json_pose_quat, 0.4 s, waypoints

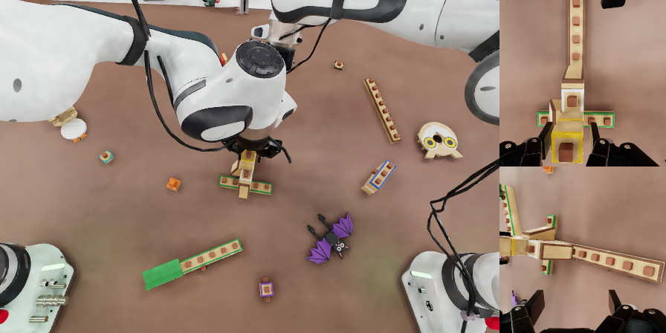R 453 -74 119, -60 10 -79, 80 4 -60, 78. L 291 -16 141, 2 0 -100, -15 -99 -1, 46. Camera 5 1 790, 37 -2 -93, 2 -100 3
{"right": {"position": [0.453, -0.074, 0.119], "rotation": [0.263, -0.666, -0.672, 0.188], "gripper": 0.078}, "left": {"position": [0.291, -0.016, 0.141], "rotation": [0.002, -0.997, 0.076, -0.011], "gripper": 0.046}}

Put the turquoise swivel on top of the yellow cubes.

{"right": {"gripper": 0.079}, "left": {"position": [0.288, -0.011, 0.186], "rotation": [0.005, -0.997, 0.078, -0.008], "gripper": 0.047}}
